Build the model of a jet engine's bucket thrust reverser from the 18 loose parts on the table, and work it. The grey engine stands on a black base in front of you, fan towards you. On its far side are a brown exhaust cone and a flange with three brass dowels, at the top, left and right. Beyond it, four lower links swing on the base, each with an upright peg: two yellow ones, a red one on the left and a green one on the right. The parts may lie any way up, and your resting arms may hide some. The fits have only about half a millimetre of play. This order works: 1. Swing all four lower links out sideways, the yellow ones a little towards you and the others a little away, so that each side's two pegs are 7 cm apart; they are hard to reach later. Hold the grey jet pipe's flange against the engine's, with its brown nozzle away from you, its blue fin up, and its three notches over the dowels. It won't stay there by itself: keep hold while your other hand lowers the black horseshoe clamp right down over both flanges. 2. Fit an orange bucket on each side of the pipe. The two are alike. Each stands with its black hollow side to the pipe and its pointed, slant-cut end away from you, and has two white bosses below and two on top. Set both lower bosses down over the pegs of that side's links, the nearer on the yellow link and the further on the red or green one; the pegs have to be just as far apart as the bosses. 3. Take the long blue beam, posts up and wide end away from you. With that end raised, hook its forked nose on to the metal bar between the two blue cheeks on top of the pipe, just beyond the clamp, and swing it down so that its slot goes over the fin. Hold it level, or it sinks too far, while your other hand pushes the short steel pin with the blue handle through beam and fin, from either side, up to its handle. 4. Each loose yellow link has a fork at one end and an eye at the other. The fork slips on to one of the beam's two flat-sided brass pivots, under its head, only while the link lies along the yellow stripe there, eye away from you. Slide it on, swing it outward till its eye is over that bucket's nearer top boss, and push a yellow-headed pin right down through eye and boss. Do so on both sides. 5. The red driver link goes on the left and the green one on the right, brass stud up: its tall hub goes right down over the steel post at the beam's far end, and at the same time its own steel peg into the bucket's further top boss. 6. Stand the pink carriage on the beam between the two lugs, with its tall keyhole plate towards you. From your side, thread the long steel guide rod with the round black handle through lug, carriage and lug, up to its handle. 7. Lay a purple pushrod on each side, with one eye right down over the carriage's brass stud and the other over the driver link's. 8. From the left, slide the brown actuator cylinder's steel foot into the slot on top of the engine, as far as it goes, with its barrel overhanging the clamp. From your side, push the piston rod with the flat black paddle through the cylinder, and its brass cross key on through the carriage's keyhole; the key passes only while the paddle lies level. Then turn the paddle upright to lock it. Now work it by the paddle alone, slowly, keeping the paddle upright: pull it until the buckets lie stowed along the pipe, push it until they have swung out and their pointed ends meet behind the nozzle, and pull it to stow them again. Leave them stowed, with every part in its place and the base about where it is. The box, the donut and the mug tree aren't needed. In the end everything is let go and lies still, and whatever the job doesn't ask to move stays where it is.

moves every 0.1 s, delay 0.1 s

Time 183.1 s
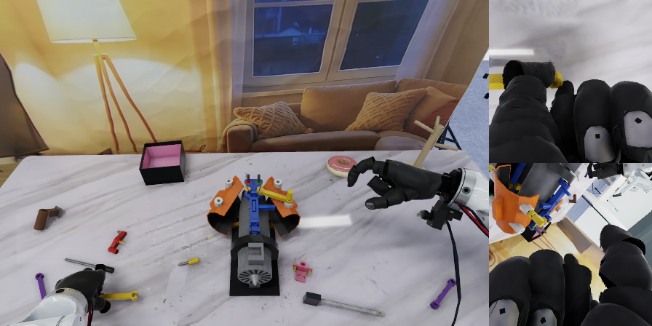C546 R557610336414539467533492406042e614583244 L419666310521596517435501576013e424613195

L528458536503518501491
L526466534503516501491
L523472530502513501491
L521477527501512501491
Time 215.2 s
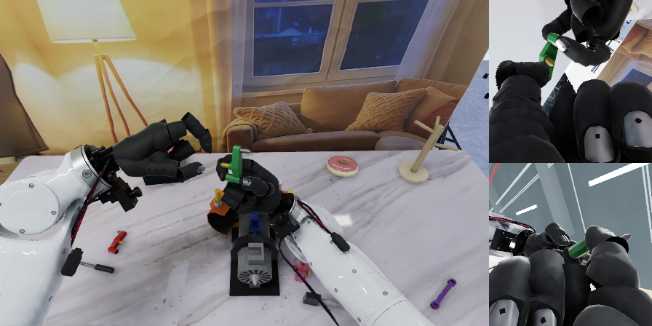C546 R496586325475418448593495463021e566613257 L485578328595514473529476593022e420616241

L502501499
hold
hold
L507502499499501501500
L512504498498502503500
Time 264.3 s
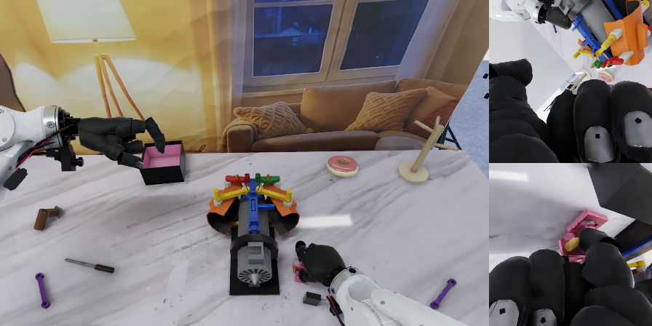C546 R534671328453587512473499404013e606597236 L454595346579538452544519588043e395587264

R499465502494496502491 L516499494511506507500
R498466503487493503491 L519500493513507509500
R500464508486492503491 L521499492514508510500
R499463509485492503491 L522498491515508510500
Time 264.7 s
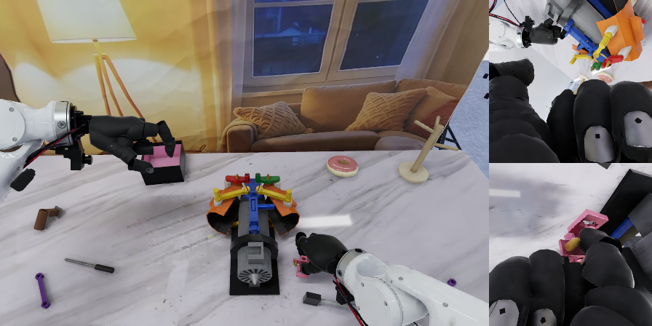C546 R533660328450586497480484403013e610592238 L459596344571553454549511587041e395587264

R499464509485492503491 L523498491515508510500
R498463510486492503491 L523499490515509510500
R498465511485492502491 L523499490515509509500
R496465512485492503491 L523499491515508509500
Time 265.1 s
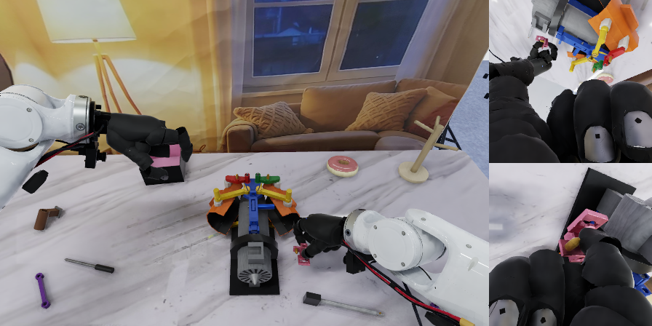C546 R531646328448578466495457410013e610587247 L468596341554575461558500581041e396587265

R495465513485493503491 L523499491515508510500
R495466513485493503491 L524500490514509510500
R493466513485492503491 L524499490514509509500
R493468513484492503491 L524499490515509509500
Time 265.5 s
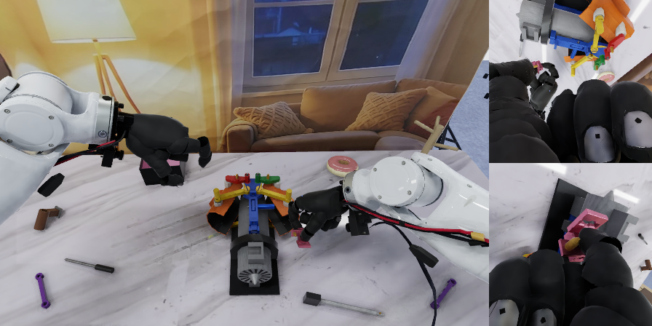C546 R529634331450567445506439421013e605586258 L475596338540587472566494575041e397587266

R491471513484493503491 L524499490515509509500
R490473514485494503491 L524499489515508509500
R488477514490495502491 L523500490515508510500
R486480514495497501491 L524500489514509510500
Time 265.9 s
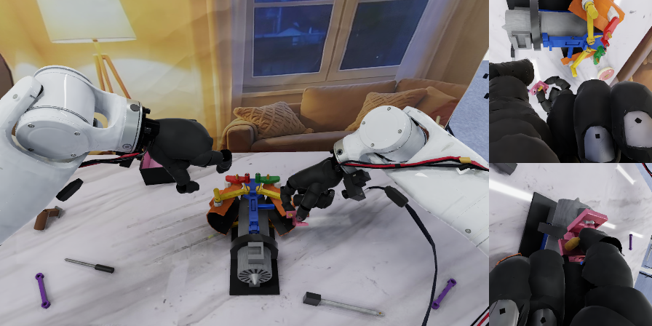C546 R525623334455550426516423438013e595583272 L484597335525596488575489565041e400589268

R491489508 L524500489514509510500
R497496503 L524500490515509509500
L524501490515509509500
L524501489514509510500e507496509
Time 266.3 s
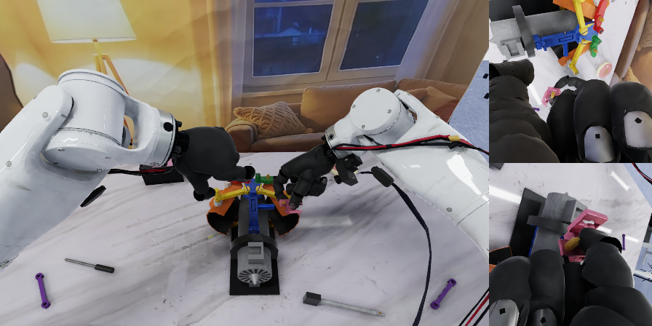C546 R522619337456548424518422440013e591581277 L493598332508599510584488552041e404589271

L524501489514508510500e506494510
L523501490515508510500
Re504493501 L524502489514509509500
Re504492502 L523503489514509510500
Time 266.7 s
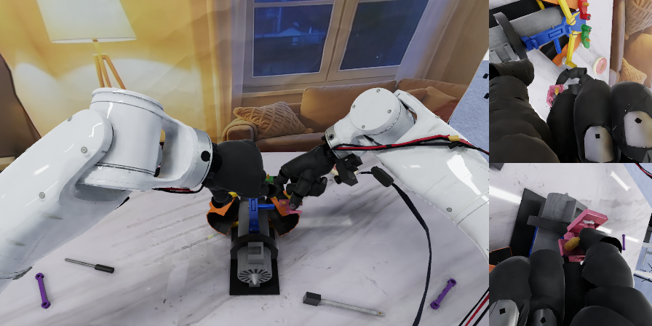C546 R522619337456547424518421441013e591581277 L500599329497596528590490543041e407589274

R502501502 L523503489514509510500e509492512
L524503489514509510500e508488514
L522503491515509510500
L523503490515509510500
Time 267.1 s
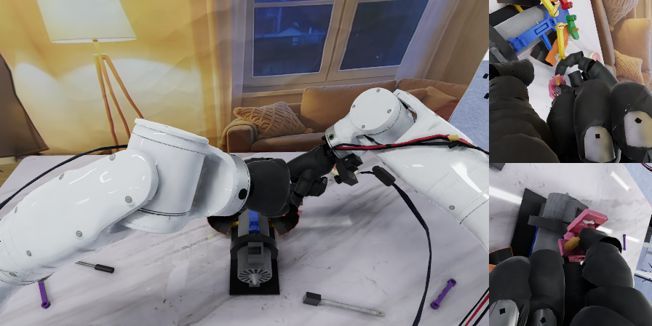C546 R522619337456547424518421441013e592580277 L509600326487585551596497529041e413586279

L523505489514509510500
L524505490514508510500e514485516
L523507490514508510500e513480518
Re504494501 L521506492515509511500
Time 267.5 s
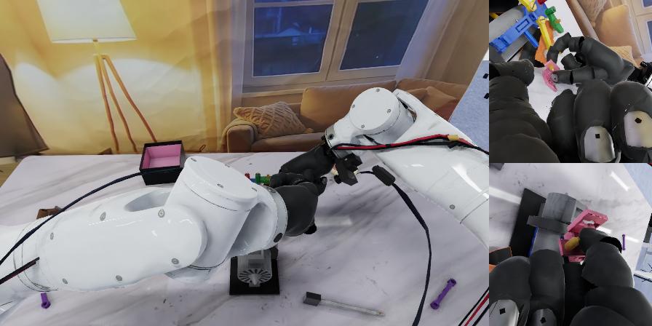C546 R522619337456547424518421441013e592579277 L518602322482570569598506520041e419584283

Re504493501 L522510493510507508500
R502501500 L521512495505504504500
L518512497503502503500e515490510
L514509497e512486510
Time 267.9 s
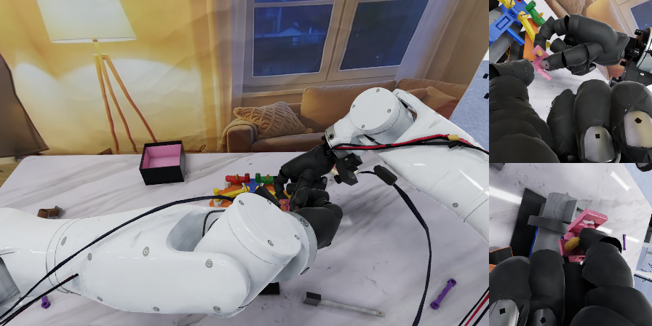C546 R522619337456548424518421441013e592578278 L524606321481562576598512514041e424582286

L506506503
L501505506
L499505507
L498505507
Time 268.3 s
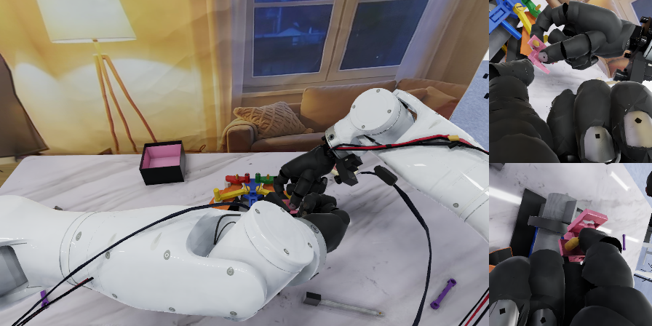C546 R522620337456547424518421441013e593578278 L527609322482561577598513513041e426578289

L498504507e497491503
L498504506e497491503
L498503506
L499502504
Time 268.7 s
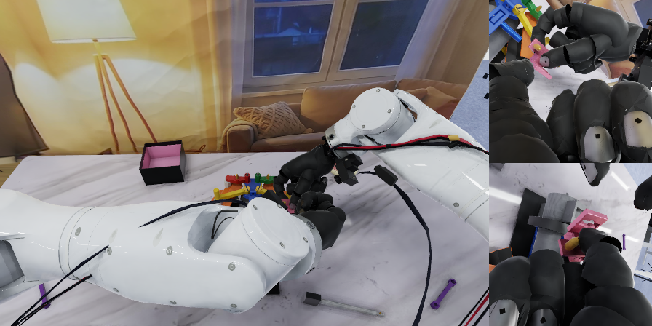C546 R522620337456547424518421441013e593577278 L526610324481561577598513513041e425577289

L499501502
hold
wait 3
L500504503501501499500
L500509506501501498500
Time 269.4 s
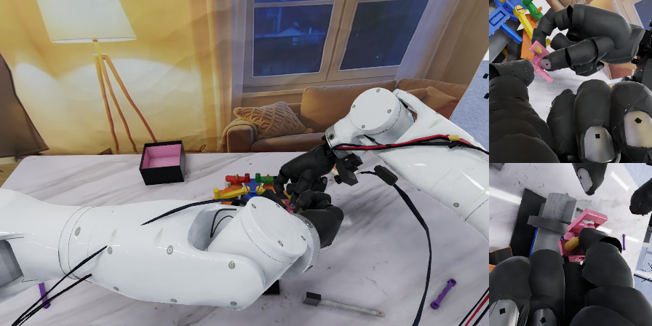C546 R522620337456547424518421441013e593577278 L526611325483560578598512513041e424577289

L497512509
L497511508
L497508508
L498507506
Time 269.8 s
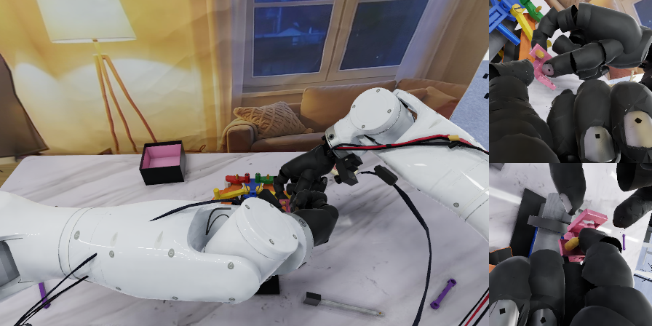C546 R522620337456547424518421441013e593577278 L526614328483560578599511513040e423577288

L498506506
L499505505
L499506501499500500490
L500506498500500500490
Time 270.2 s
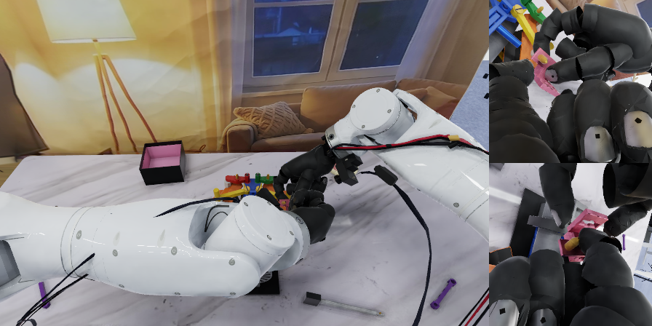C546 R522620337456547424518421441013e593577278 L525616330483561578599511513037e423577288

L500505497
L500504498499500500472
L501501499499500500471
L501501499500500500481
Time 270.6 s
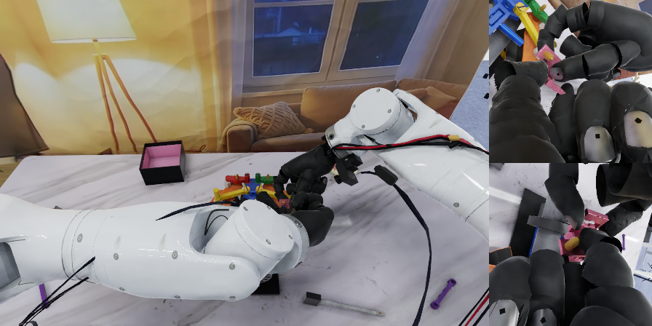C546 R522619337456547424518421441013e593577278 L525618330483561578599511513023e423578288

L500501499500500500481
L500500499500500500481
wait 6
R500500500499500500517
R500500500500500500517
R500500500500501500511
hold
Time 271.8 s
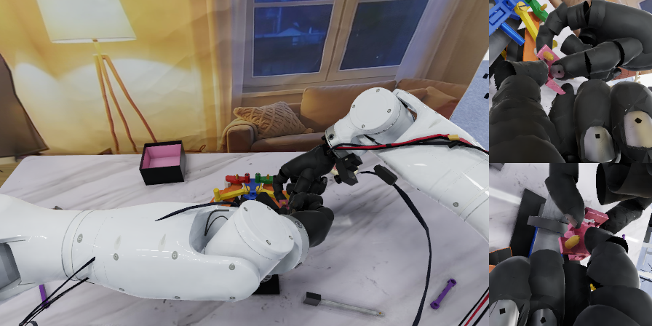C546 R522619337456547424518421441022e593577278 L525618329483561578599511513023e423578288

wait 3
R501500500
R502500500
R504500500
R505501500
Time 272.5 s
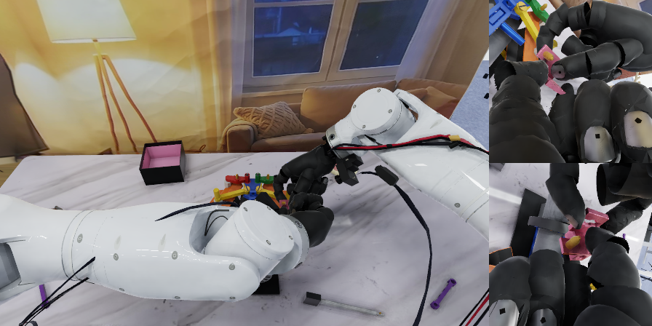C546 R523620337455547424517421441023e593577277 L525618329483561578599511513023e423578288

R504499503
R502496506
R501492510
R501490513
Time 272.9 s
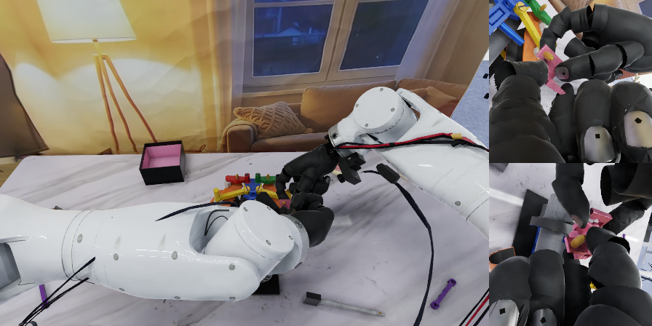C546 R524619338455547424517421441024e592577278 L525618329483561578599511513023e423578288

R501488516
R501486519
R506488512504501504520e503490502
R510492503507502507520e519497489
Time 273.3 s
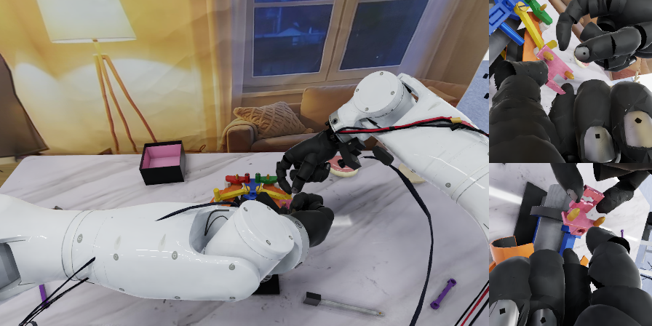C546 R524613344453547425520423439033e591575280 L525618329483561578599511513023e423578288

R520498496510503508510
R520499493511503511500
R523499492512503512500
R523499492512503512500
